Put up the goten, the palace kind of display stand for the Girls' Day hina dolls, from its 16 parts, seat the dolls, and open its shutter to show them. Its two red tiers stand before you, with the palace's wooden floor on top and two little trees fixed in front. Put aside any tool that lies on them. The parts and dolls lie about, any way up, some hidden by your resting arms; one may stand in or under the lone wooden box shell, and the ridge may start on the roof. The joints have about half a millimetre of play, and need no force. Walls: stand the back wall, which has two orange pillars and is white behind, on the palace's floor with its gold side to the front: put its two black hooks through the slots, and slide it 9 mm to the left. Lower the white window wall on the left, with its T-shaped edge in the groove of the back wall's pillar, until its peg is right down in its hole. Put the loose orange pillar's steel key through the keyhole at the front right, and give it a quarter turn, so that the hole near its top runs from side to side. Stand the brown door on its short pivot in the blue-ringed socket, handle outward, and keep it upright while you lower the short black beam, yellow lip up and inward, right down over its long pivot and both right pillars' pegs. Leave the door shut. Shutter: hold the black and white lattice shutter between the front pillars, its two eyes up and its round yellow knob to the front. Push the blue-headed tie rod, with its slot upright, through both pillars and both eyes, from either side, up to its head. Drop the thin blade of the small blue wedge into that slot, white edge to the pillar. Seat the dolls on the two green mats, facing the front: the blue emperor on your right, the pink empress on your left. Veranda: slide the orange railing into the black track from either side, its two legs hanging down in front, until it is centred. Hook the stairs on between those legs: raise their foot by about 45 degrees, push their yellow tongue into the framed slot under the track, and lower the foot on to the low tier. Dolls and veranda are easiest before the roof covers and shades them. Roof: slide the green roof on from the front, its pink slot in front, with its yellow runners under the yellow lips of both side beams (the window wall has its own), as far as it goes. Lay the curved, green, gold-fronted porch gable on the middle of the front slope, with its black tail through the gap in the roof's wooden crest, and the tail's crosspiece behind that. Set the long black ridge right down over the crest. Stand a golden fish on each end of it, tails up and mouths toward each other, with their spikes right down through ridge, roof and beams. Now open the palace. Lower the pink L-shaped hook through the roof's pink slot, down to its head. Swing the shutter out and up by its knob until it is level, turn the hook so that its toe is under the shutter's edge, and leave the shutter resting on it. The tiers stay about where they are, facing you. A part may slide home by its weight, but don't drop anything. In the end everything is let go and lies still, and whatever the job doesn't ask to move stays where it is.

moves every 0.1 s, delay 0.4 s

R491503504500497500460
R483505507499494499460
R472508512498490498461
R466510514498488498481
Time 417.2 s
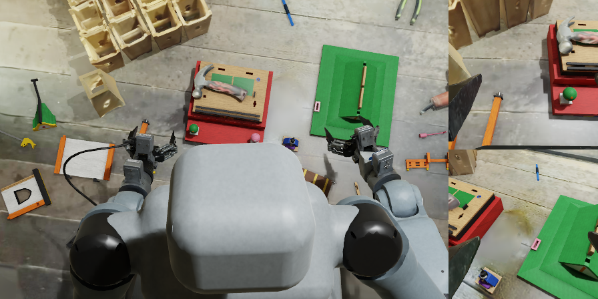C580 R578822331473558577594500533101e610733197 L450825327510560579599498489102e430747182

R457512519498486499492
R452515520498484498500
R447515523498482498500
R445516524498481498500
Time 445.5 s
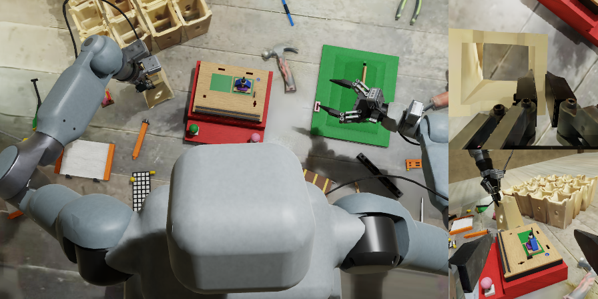C580 R564808347411519540543509590080e624746241 L444848363526596505545492411009e389751279

L500500500
hold
hold
hold
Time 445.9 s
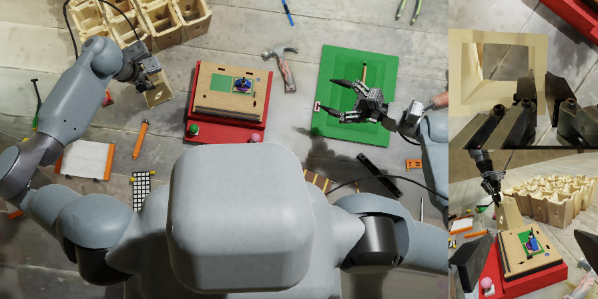C580 R564808347411519540543509590080e624746241 L444849363526596505545492411009e390752279

L500500500500500500521
L500500500500500500521
L500500500500500500518
L500500500500500500506
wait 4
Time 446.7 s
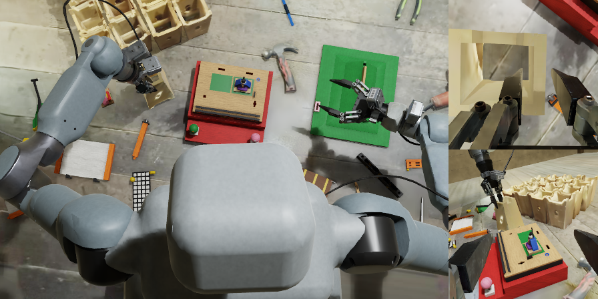C580 R564808347411519540543509590080e624746241 L444848363526596505545492411029e389751279

L497490500
L493481499
L489472501501501499505
L489468501501501499505
L482477504503504496500
L477488506505506493500
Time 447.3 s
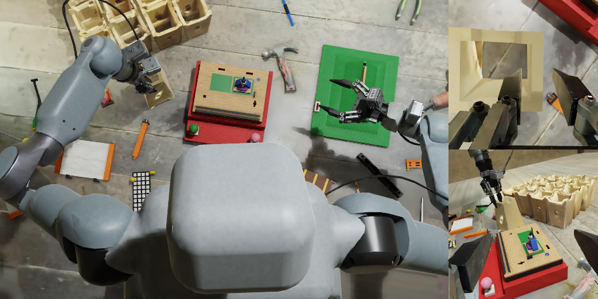C580 R564808347411519540543509590080e624746241 L443845362526596504545492411029e388750279

L464498505506506491500
L460501505506505489500
L454505506506501488500
L453509507506498486500
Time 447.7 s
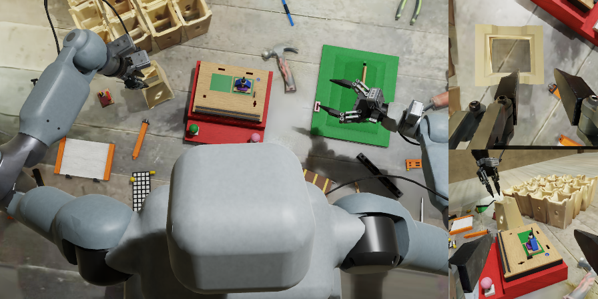C580 R564808347411519540543509590080e624746241 L437836364533594507538493408034e383745276

L451513504504491485500
L451514502503484485500
L460516498502478488500
L467517495500473491500
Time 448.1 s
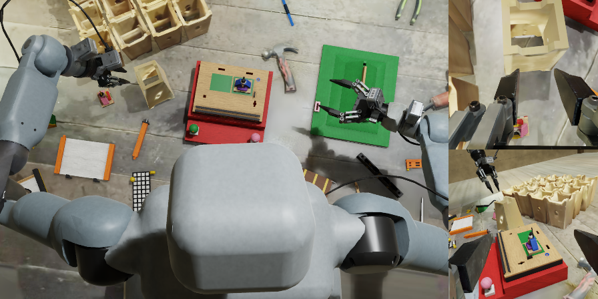C580 R564808347411519540543509590080e624746241 L422836367551585514531497405034e380743271

L479516490498471494500
L486514489498471497500
L496511488498473498500
L499511487497473499500
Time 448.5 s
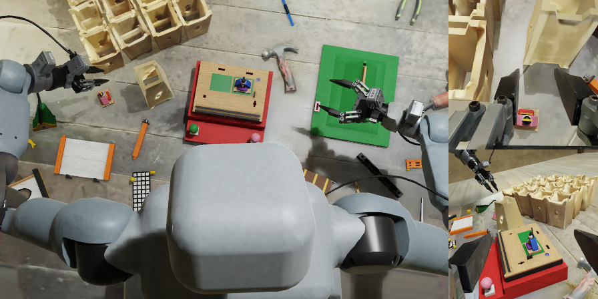C580 R564808347411519540543509590080e624746241 L407841368559573534557492418034e379745263

L502510487496473501500
L506509487496474502500
L509507488496475501500e521520466
L508507489495476501500e526524471
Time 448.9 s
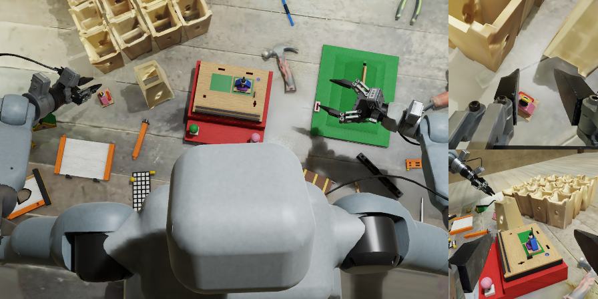C580 R564808347411519540543509590080e624746241 L400847365541574554586489451034e379747247

L507505491495477502500
L507504493496479502500
L508504493495480502500
L506505492495480502500e524519498
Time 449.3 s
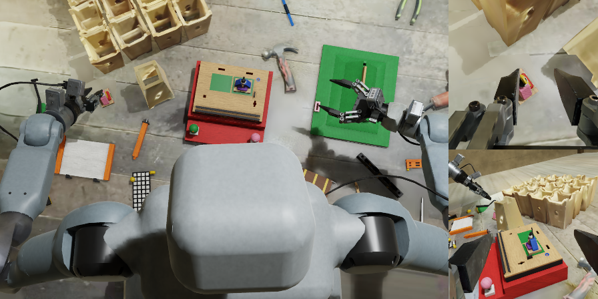C580 R564808347411519540543509590080e624746241 L400852360512580559599491492034e388754233

L506503495496482502500e517514503
L507504495495485502500
L507513500495488501500
L502519507496490501500e511512520
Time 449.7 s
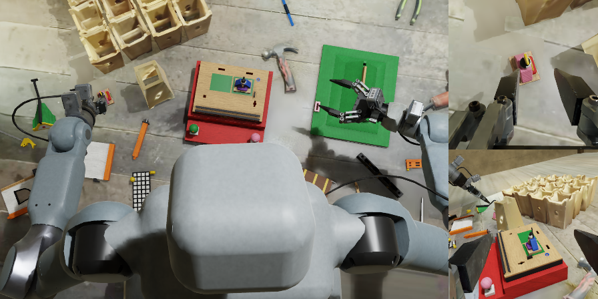C580 R564808347411519540543509590080e624746241 L401854356494584554598495520034e398762229

L497521506497492501500e499504522
L497519505498495501500
L498511501498497501500
L501505500
